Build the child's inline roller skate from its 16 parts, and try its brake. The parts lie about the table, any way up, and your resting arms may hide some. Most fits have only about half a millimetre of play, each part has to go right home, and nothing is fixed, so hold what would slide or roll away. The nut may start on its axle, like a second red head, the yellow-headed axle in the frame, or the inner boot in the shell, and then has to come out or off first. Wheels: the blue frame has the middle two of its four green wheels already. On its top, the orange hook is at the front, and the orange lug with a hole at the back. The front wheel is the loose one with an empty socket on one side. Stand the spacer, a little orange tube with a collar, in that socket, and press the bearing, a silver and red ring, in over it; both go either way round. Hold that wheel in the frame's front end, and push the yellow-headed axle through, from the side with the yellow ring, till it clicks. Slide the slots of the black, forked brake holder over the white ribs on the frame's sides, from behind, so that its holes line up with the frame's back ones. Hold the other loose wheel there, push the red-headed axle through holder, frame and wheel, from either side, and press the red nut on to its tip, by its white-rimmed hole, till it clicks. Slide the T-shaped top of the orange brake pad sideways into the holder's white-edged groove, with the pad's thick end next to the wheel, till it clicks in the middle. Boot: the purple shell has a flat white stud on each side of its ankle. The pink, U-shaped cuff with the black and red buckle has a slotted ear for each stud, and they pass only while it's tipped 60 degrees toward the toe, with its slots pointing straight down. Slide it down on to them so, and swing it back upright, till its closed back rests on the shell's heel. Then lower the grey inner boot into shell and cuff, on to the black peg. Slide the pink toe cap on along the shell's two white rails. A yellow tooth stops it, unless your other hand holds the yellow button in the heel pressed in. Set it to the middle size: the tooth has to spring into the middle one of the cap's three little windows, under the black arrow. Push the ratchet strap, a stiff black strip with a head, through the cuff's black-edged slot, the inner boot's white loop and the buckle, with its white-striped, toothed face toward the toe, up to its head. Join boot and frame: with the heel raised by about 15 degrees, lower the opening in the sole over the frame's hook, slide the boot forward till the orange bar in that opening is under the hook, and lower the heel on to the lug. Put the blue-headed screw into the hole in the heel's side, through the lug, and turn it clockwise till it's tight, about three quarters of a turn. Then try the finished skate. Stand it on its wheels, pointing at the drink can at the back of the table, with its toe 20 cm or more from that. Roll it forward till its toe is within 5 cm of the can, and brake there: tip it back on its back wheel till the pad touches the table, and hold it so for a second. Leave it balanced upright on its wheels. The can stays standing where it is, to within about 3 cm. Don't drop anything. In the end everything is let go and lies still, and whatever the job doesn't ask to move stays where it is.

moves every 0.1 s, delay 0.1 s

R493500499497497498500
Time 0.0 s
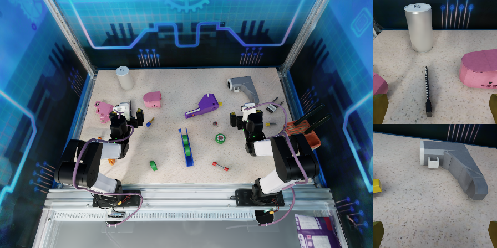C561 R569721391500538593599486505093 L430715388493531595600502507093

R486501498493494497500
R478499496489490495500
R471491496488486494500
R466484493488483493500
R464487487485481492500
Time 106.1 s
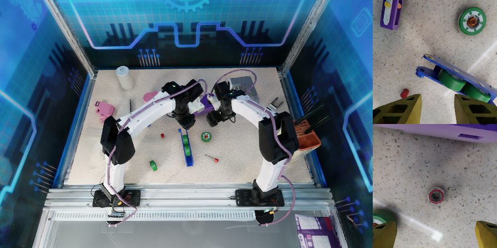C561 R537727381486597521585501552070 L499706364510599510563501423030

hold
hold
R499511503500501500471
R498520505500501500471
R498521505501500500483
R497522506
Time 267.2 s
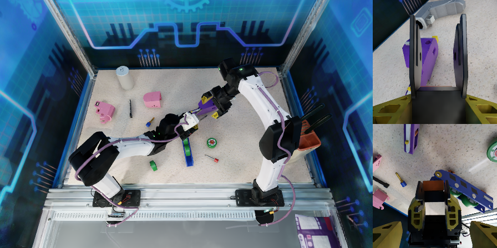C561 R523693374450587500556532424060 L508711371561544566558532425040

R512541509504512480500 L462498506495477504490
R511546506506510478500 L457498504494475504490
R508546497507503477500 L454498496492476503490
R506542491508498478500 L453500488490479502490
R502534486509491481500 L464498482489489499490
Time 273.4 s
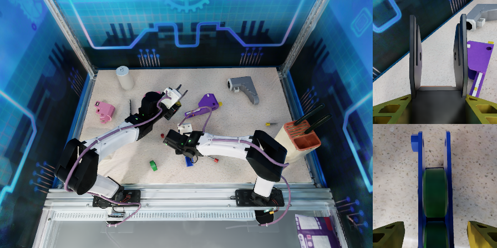C561 R499726349492587549598499519055 L487692388546541578573533440040

R498513506
R497513506
R498514506
R498515506
R499513505
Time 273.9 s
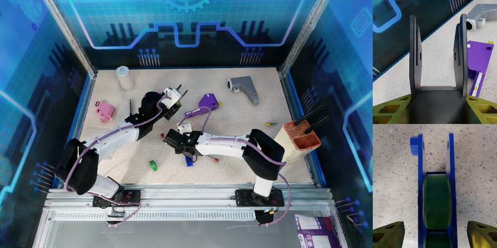C561 R498729351491587549598499519055 L487692388546541578573533440040

R499511503
R499508502
R499508502
R499508501
R499508501
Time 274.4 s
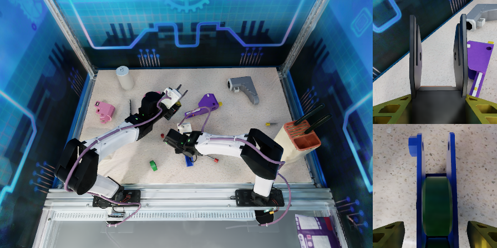C561 R498730351491587549598500519055 L487692388546541578573533440040

R500507501
R500504500
hold
hold
hold
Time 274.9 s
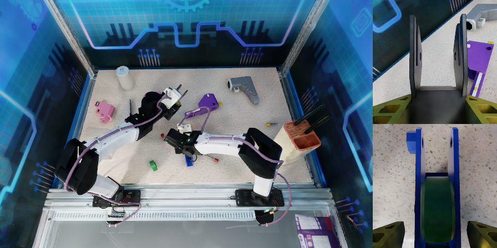C561 R498732351491588547598499520055 L487692388546541578573533440040

hold
hold
R500500500500500500464
R500501501500500500464
R500492500500500500481
R500484500500500500488
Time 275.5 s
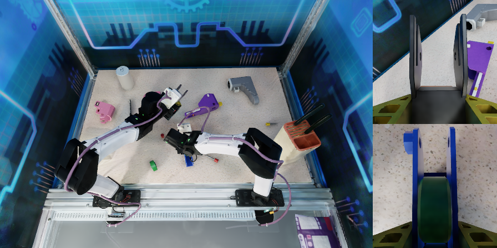C561 R498732351491588547598500520033 L487692388546541578573533440040

R500478500500500500487
R500471500500500500487
R498471501
R497473502
R495474504503501504490
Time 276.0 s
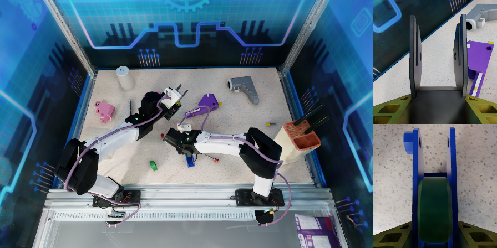C561 R500731350494589545598496521033 L487692388546541578573533440040

R494475505503501504490
R493474505504501505490
R493474506504501505490
R494477505504501505490
R496481504503501504490
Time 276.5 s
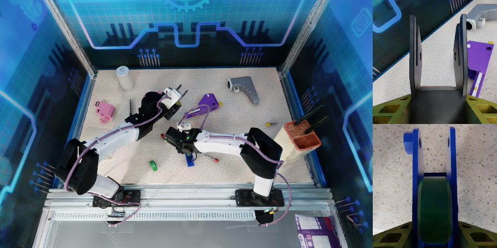C561 R499728351493589545598498521033 L487692388546541578573533440040

R498489502502501502490
R500496502
hold
R501501501
hold
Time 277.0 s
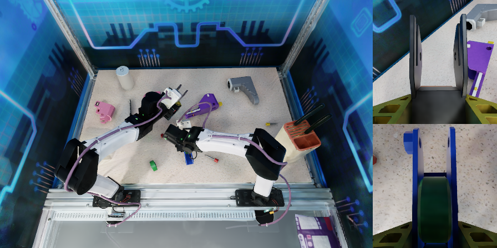C561 R498725351491588546598499521033 L487692388546541578573533440040

hold
hold
hold
hold
hold
hold
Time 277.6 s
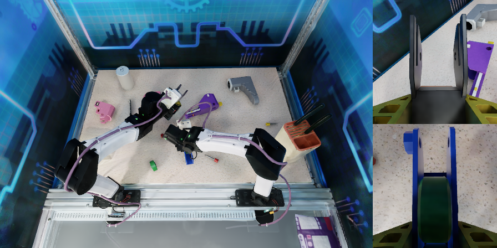C561 R498725351491588547598499520033 L487692388546541578573533440040

R501497504500500505490 L502488496497500497490
R502493507499500509490 L504476492495500495490
R504489511499500515490 L507462488493499491490
R504486511498499519490 L511450488492499487490
R501490506497497517490 L512455488492500487490
R497491505497495518490 L513461485489500486490
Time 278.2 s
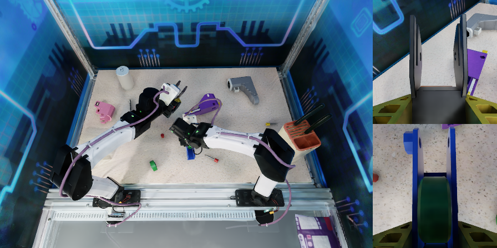C561 R501720357484586548598510515033 L488682386548541578576525440040

R495491506497494520490 L514466482486500486490
R496492505497494520490 L514469482486501487490
R495486508498495522490 L515464480486501484490
R493482509499494525490 L515461478484501482490
R491485506500493522490 L514469481486501485490
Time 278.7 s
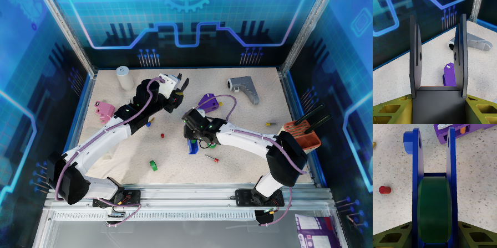C561 R504716361469583546595529512033 L492669380553542574580505440040

R491482508500493525490 L515468478485501483490
R490479510500493528490 L516470476484500482490
R492475513500493531490 L518469473482500479490
R493470515501493533490 L519467472482500477490
R490467514502492535490 L517471472482500476490
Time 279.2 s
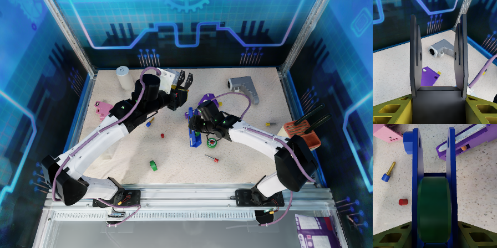C561 R509710369450573546584553507033 L498657372562541567578475443040

R488465512503492536490 L518475472481500476490
R488464511503492536490 L518481473481500476490
R488461511503491536490 L519484473481500476490
R489458511504491537490 L519490474482500476490
R490457511505491537490 L519497474482499475490
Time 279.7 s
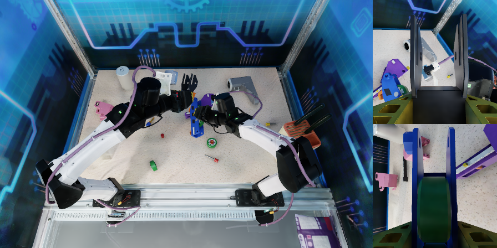C561 R511703377432556547565576502033 L503652363571537560570447451040

R491460510505491536490 L520506476482499475490
R492462510505491535490 L521507478483499474490
R493465510505491534490 L521508481484498473490
R495467509505491534490 L520508481485497472490
R497466507505491533490 L519511482486496472490
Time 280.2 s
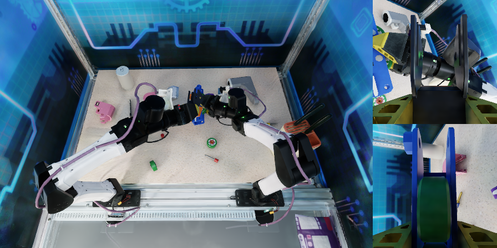C561 R513692386418528551532595500033 L510661351579533552554422468040

R498464506506491532490 L518512483487495472490
R497469499507490524490 L514501492492495477490
R497471495508490521490 L513500494493495477490
R498474493508491518490 L512500494493495477490
R499480493508492515490 L511505493494496480490
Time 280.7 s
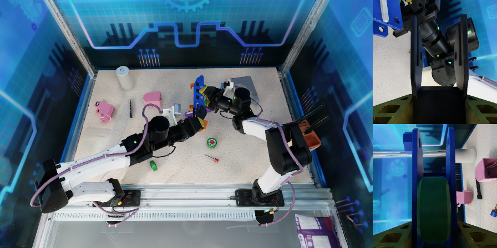C561 R514684393414503551503600499033 L515672344583524550536408484040

R500484493507493513490 L510508495494497483490
R499486492507493511490 L510505499496496484490
R499488492507493509490 L511507500496497486490
R499491491507493507490 L510508500497498490490
R499492490507493505490 L508505502497498491490
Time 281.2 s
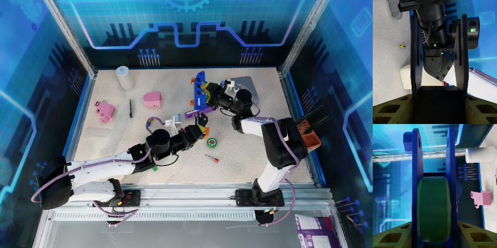C561 R515680395415491551489599499033 L517678340585515551522403492040

R498493489508494503490 L507503503498498492490
R497495489508494502490 L507506504498498493490
R497497489507494501490 L507508503499499495490
R497498489507494501490 L506506506499499496490
R498498490506495500490 L505503508500499497490
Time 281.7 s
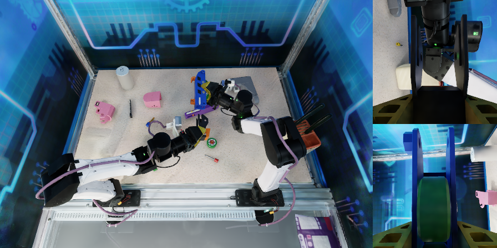C561 R515679395414488550486599500033 L518681341585511551516401495040

R499498492506496500490 L505502511500499497490
R500498494504498500490 L505502509
R501499496503499500490 L504502508
R500500498 L505501504
L505501503
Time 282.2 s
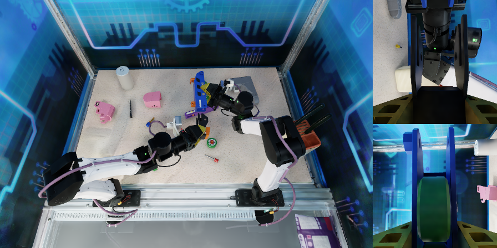C561 R514678392412485545485599504033 L518681342585510552515401495040

L505501503
L505502503
L504501503
L503499502
L501497501
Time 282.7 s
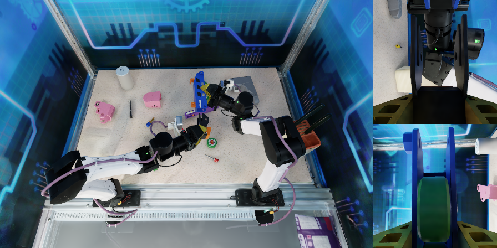C561 R514678392412485544485599504033 L519682343585510552515401496040

L501496500
L501498500
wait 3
L500499504
L500499507
L500499508500499501490
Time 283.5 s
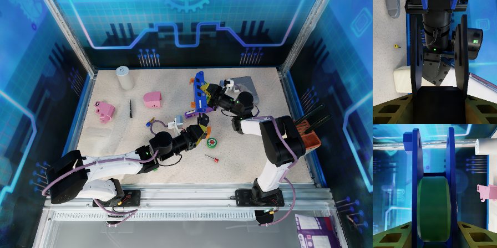C561 R514678392412485544485599505033 L519682344585509552514401495040

L501497508
L502494508502499500490
L502495507
L502497504
L502495502
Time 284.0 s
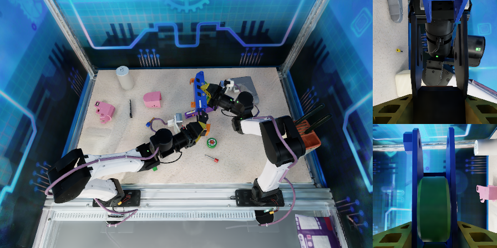C561 R514678392412485545486599504033 L519683347584510554515401496040

L502494501
L501494501
L501494501
L501495501
L501496501
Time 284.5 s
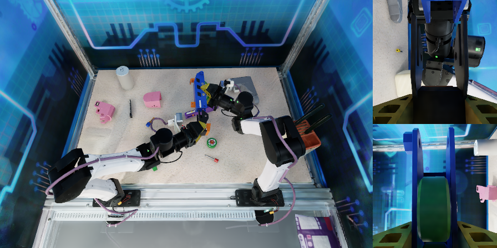C561 R514678392412485545486599504033 L519682347584510554514401496040

L500498500
hold
hold
hold
L499501502499501500490
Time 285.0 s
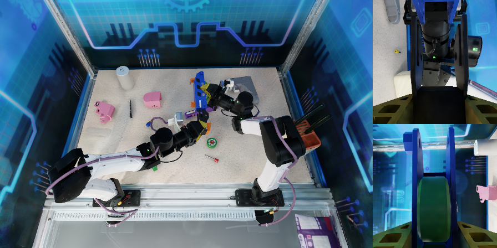C561 R514678392412485545486599504033 L519681347584509554514401494040

L499500503
L499501505499501499490
L499501504498502499490
L500501503
hold
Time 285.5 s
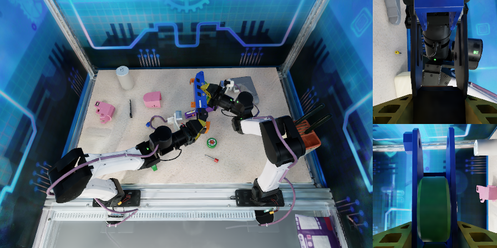C561 R514678392412485545486599504033 L518682349584509553514401494040

L501498500
L501498501
L501498502
L501498503
L502499502
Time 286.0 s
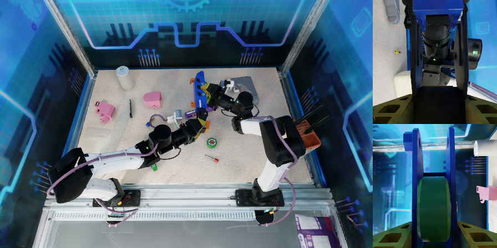C561 R514678392412485545485599504033 L518681349585509552514401494040

L502500501
L501501499
L500502498
L499502499
L498503499
L498502501
L498502502
L499501503
L500500503
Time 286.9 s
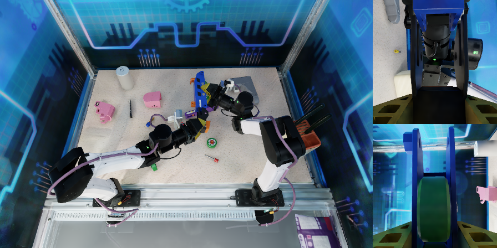C561 R514678392412485546485599504033 L519681350585509551514401494040

L501499501
L502497499
L501497498
L501497497
L500498497
L498499498
L498500500
L499501500
L500502501
L500502502
L500502501
L501501500
L501500498
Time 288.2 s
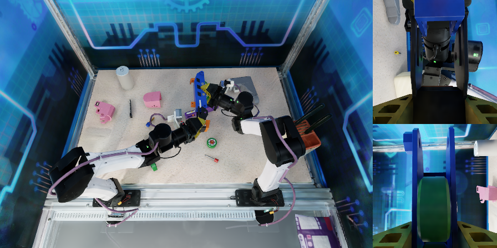C561 R514678392412485545485599504033 L518681350585509552514401494040

L500500496
L500499499
L499499502
L499499502
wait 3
R499500499 L501499503499497500490
R498501497500498500490 L502499505499495500490
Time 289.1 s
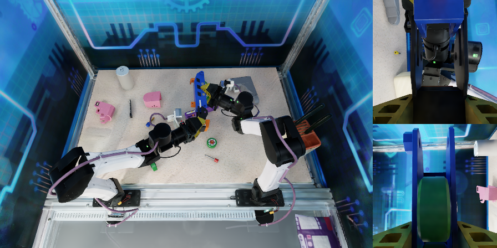C561 R514678392412485545485599504033 L518681351585509552514401495040

R497501495 L501499507500494500490
R497501494500497499490 L499499508501493501490
R496501493501496499490 L497499509501492500490
R496501493501496499490 L496498510501491499490
R497501493501496499490 L496497509499492498490
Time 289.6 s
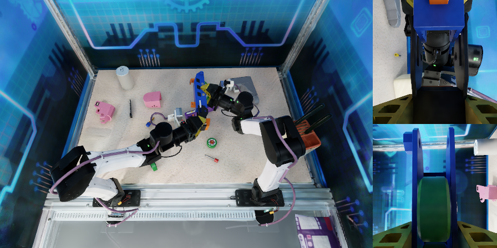C561 R514678392412485544486599504033 L519681352584509554514401495040

R497501495501497499490 L496496507498493497490
R498500495 L496496506498494498490
R498500496 L495496506498495500490
R498500496 L495497507500495501490
R499500497 L495499508502496502490
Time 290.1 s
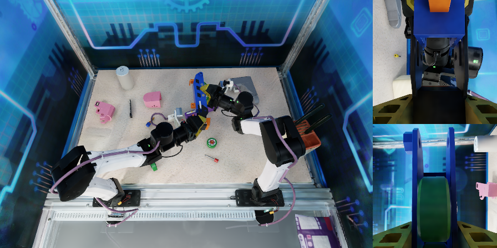C561 R514679391411486543486599504033 L519681352583510555513401497040

R499500498 L494499509504496501490
L494500510506496500490
L494499511505496499490
L495498511504496498490
R500500499 L495497509502497499490
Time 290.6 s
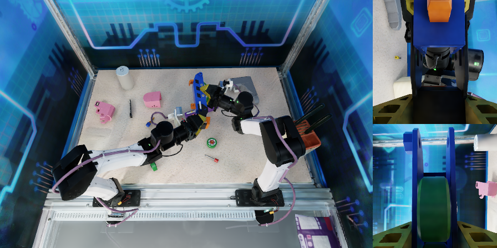C561 R513679390410486542486599504033 L519681354583509555514401496040

L495495509500497499490
R501500500 L496495508498497500490
R502500501499501501490 L497495509498496502490
R502500501 L497496509499496501490
R501500501 L497497508501496500490
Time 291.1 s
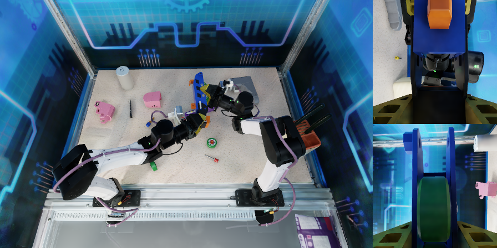C561 R514679391411486542486599504033 L519681355583511555514401498040

R501500501500501500490 L497499508503497499490
L497500509504497498490
R501500502 L497500509504499498490
R501500502500502500490 L496500507504500499490
R502500503 L496499504502502501490
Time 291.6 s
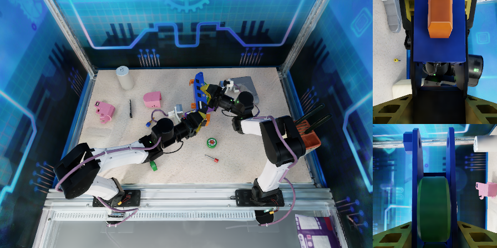C561 R514679391411486542486599504033 L519681357583509555513401497040

R502500504 L496499503501502502490
R503500504499503501490 L497498503500501502490
R503500504499503501490 L498498504499500501490
R503500504 L499498504500499500490
R503500504 L501499504501498499490
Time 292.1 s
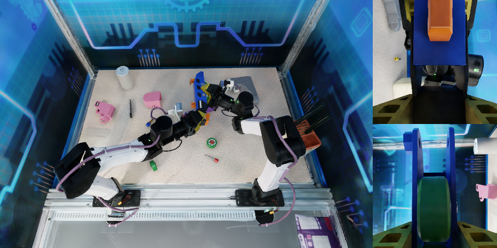C561 R514678392411485544486599504033 L519681358584510553514401497040

R502500503 L500499503
R502500503 L500499504501498500490
R502500503 L500499503
R502500503 L500499502
R502500503 L500499502
R502500503 L500499502
R501500502 L500499502
L500499502
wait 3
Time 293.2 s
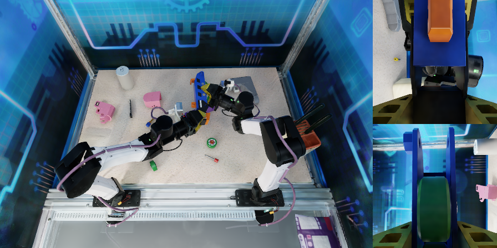C561 R515678392412485544486599504033 L519681358584510553514401497040

hold
L499500500500500500538
L500500499499500500538
L500501499499501500525
L500504497
L493506492
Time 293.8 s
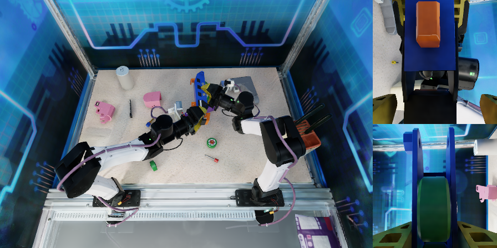C561 R515678392412485545486599504033 L519679359583508555513401495076

L487506488
L487506488
L483507486498502502500
L483511486497502503500
L483515486496502503500
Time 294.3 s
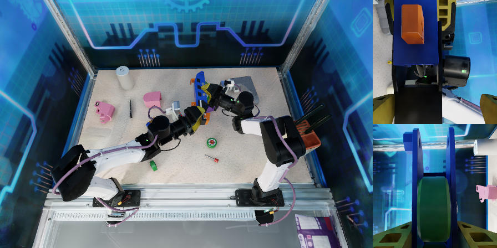C561 R515678392412485545486599504033 L516676357583505555510401494076

L485516487496502504500
L486517489496502504500
L486516489496502504500
L486517488496502504500
L487518487495502505500
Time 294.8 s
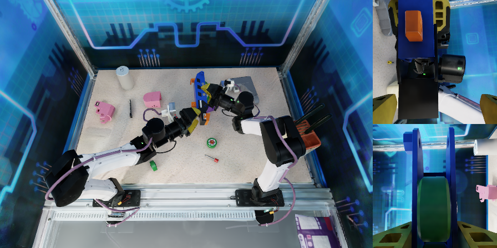C561 R515678392412485545486599504033 L512675355583503556509401492077

L489521489495502506500
L492522491494503506500
L494525492494503506500
L494526493494503506500
L495525492494503506500
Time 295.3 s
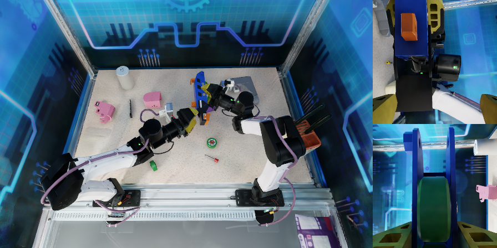C561 R515678392412485545486599504033 L511674354583503556508401492077

L495524492494503506500
L497519492495503505500
L498511494497502503500
L499505497
L500502499
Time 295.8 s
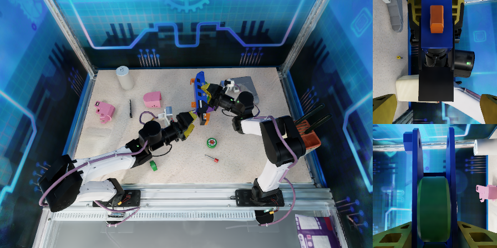C561 R515678392412485545486599504033 L509680352584509554514401496077

hold
hold
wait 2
L489501500501498498494
R500500500 L478502499501497498494
R494501493501499499490 L465501498503495496500
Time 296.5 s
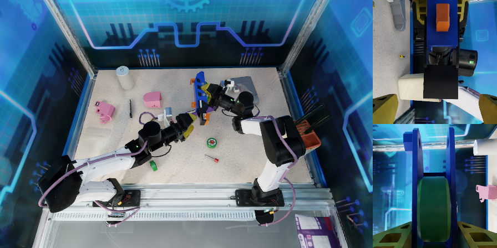C561 R515679392412486545486599504033 L508682352583511554515401498073

R488502486501498498490 L460495498505495494500
R487502485 L471493498505497494500
R482503477502497497490 L472493498505497494500
R480504471502497497490 L470492496506498493500
R483501472502498497490 L472492496506498494500
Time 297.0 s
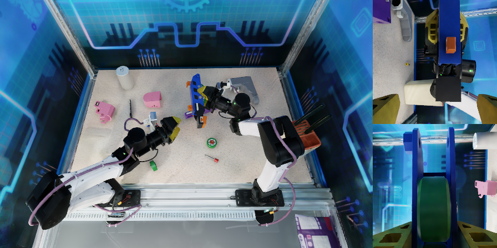C561 R510680388410487542487599504033 L493685352579508561513401497071

R481497468503498497490 L476490497506498494500
R482494469504498497490 L483489497506499495500
R483496471504498497490 L485492498505500495500
R485499474503498496490 L492492500504500496500
R489500478501500496490 L498491501504501496500
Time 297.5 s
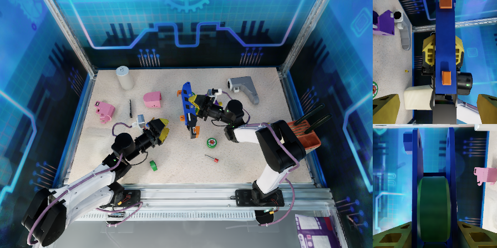C561 R501681378407488536490599507033 L483685351576503565509401494071

R491500481501500497490 L502490502504501497500
R493499482 L502492503503501497500
R496499486 L502494503502500498500
R498499487501500498490 L504494504502500498500
R498497487 L505493504503500498500
